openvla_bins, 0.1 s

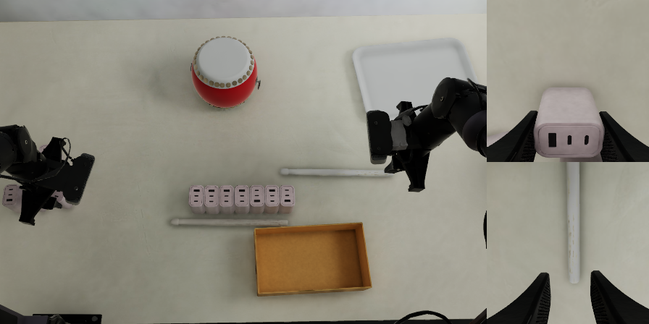R 277 -3 826, -16 37 92, 1 -93 37, 29. L -359 59 859, 1 38 93, -20 91 -37, 43. Camera 858, -1 -38 -93

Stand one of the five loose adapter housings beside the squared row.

128 128 128 128 128 128 76 128 124 117 128 128 128 85
